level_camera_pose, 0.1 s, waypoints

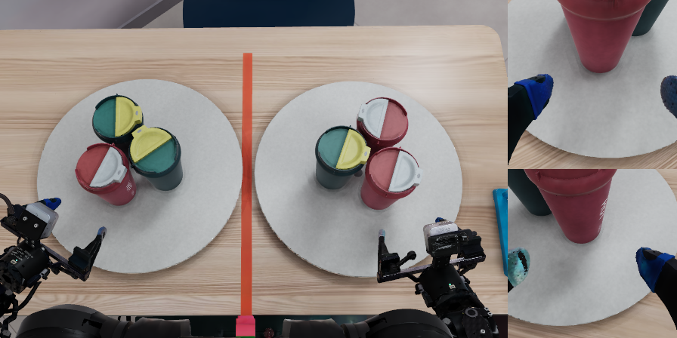R 247 848 199, -18 50 85, 98 1 20, 90. L -301 855 222, 45 51 74, 85 0 -52, 90. Camera 964, -1 94 34, 100 1 0
R562712300482550585598501520090 L425714305545551574585500448090

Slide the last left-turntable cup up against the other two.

R562712300482550585598501520091 L424713304545550574585501448091
